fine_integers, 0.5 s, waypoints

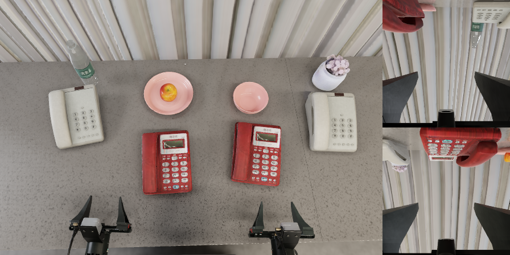R 246 -240 128, 100 3 -7, -3 100 -2, 84. L 242 252 119, 100 0 0, 0 100 -2, 84. Camera 152 5 892, 39 1 -92, 4 -100 1
24634,-24022,12800,-337,16360,83,8380,24168,25210,11878,-190,15709,-148,8380

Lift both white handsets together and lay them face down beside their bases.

28839,-26677,12601,-363,17314,95,8380,27198,26205,12002,-430,16533,-2,8380
